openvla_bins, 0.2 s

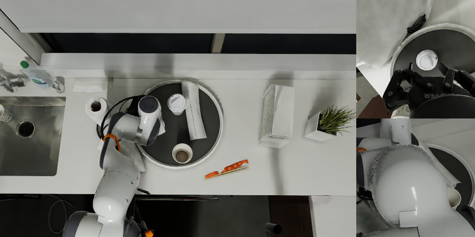R -122 35 1352, -5 25 97, 38 -89 25, 86. Camera 1389, 0 -28 -96

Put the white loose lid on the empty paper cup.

128 128 130 128 129 123 255
